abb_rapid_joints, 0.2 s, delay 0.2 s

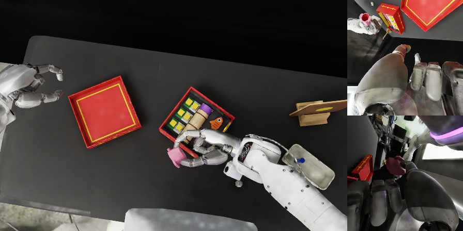R joints 51 -38 14 86 -61 16 23, 312 35 191, -59 80 -10, -76 -51 40, 35, tips -50 -73 197, -48 -118 197, -26 -77 96, -8 -80 90, 10 -87 79. L joints -9 -74 101 92 -85 15 16, 433 390 240, 18 -61 -77, 96 29 0, 26, tips -47 78 193, -45 111 193, -25 79 99, -6 81 93, 14 87 84. Camera 257 46 1030, 19 3 -98, 18 -98 0
T_ROB_R: MoveAbsJ [50.7,-38.2,14.1,86.1,-61.2,16.2,23.3], vmax, fine, tool0;
T_ROB_R: g_MoveTo 34.6;
T_ROB_R: Set_thumb [-50.5,-73.1,196.7];
T_ROB_R: Set_index [-48.1,-117.9,197.4];
T_ROB_R: Set_middle [-26.4,-77.1,95.7];
T_ROB_R: Set_ring [-8.4,-80.3,90.1];
T_ROB_R: Set_little [9.8,-86.6,79.1];
T_ROB_L: MoveAbsJ [-8.9,-74.0,101.1,92.1,-84.6,14.5,16.1], vmax, fine, tool0;
T_ROB_L: g_MoveTo 25.6;
T_ROB_L: Set_thumb [-46.7,78.1,193.0];
T_ROB_L: Set_index [-44.9,111.4,193.3];
T_ROB_L: Set_middle [-24.7,79.2,98.6];
T_ROB_L: Set_ring [-5.5,81.1,93.2];
T_ROB_L: Set_little [13.8,86.8,83.6];

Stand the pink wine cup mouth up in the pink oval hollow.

T_ROB_R: MoveAbsJ [39.4,-31.0,27.2,80.1,-39.6,24.4,23.0], vmax, fine, tool0;
T_ROB_R: g_MoveTo 0.0;
T_ROB_R: Set_ring [-8.3,-80.2,90.3];
T_ROB_L: g_MoveTo 27.8;
T_ROB_L: Set_thumb [-46.7,78.2,192.9];
T_ROB_L: Set_index [-44.9,111.3,193.3];
